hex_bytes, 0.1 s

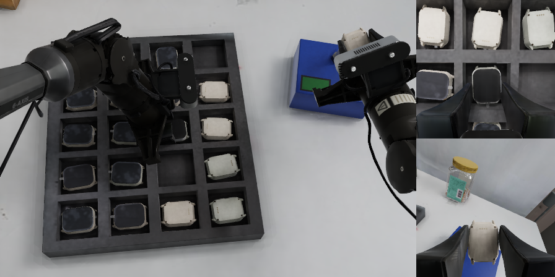R 239 550 403, -11 30 95, 91 -35 22, 37. L -34 684 328, 32 95 3, 11 0 -99, 37. Camera 724, 4 91 41, 100 -5 0

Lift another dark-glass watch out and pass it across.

800800800800800800BC782C803773800800800B75
